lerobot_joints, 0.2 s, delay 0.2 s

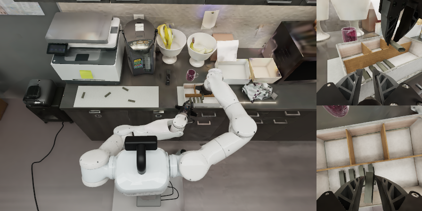R joints 16 -28 -21 -79 147 59 -50, 515 -388 87, 25 -2 -97, -13 -99 -2, 15. L joints 43 -103 -7 -74 -61 14 57, 462 -294 62, 83 -44 -34, -47 -88 0, 16. Camera -158 -44 1167, 48 -3 -88, -3 -100 2
{"right_j1.pos": 15.6, "right_j2.pos": -27.8, "right_j3.pos": -20.7, "right_j4.pos": -79.5, "right_j5.pos": 146.7, "right_j6.pos": 59.1, "right_j7.pos": -49.5, "right_grip.pos": 18, "left_j1.pos": 42.6, "left_j2.pos": -102.6, "left_j3.pos": -7.5, "left_j4.pos": -74.3, "left_j5.pos": -60.6, "left_j6.pos": 14.3, "left_j7.pos": 57.4, "left_grip.pos": 19}

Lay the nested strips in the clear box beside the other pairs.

{"right_j1.pos": 32.5, "right_j2.pos": -33.6, "right_j3.pos": -53.9, "right_j4.pos": -74.4, "right_j5.pos": 123.4, "right_j6.pos": 55.8, "right_j7.pos": -8.6, "right_grip.pos": 12, "left_j1.pos": 42.8, "left_j2.pos": -102.6, "left_j3.pos": -7.4, "left_j4.pos": -74.1, "left_j5.pos": -60.8, "left_j6.pos": 14.6, "left_j7.pos": 57.3, "left_grip.pos": 18}
